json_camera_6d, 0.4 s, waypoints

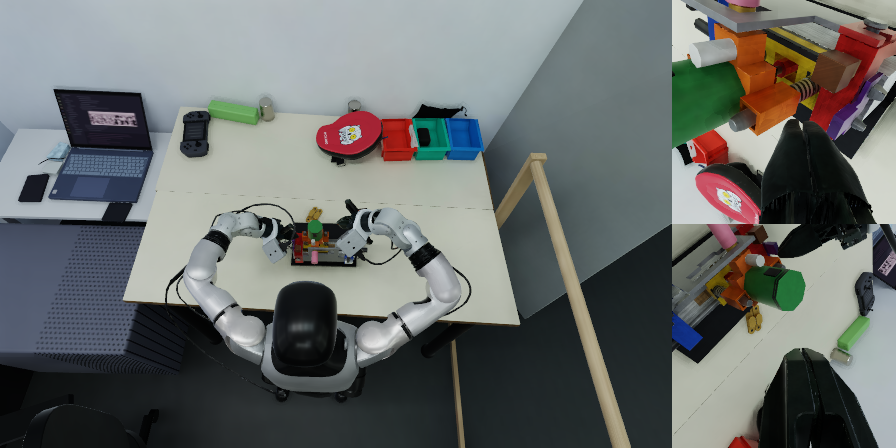R 11 -2 967, -62 2 78, -60 -66 -45, 0. L -120 35 1098, 65 21 73, -73 46 51, 0. Camera 1126, 2 -48 -88
{"right": {"position": [0.011, -0.002, 0.967], "rotation": [-0.508, 0.751, -0.423, -0.599, -0.660, -0.453], "gripper": 0.000}, "left": {"position": [-0.120, 0.035, 1.098], "rotation": [0.229, 0.864, -0.449, -0.729, 0.458, 0.509], "gripper": 0.000}}

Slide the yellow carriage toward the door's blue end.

{"right": {"position": [0.011, -0.002, 0.967], "rotation": [-0.508, 0.751, -0.423, -0.599, -0.660, -0.454], "gripper": 0.000}, "left": {"position": [-0.116, 0.033, 1.096], "rotation": [0.232, 0.860, -0.455, -0.714, 0.468, 0.520], "gripper": 0.000}}
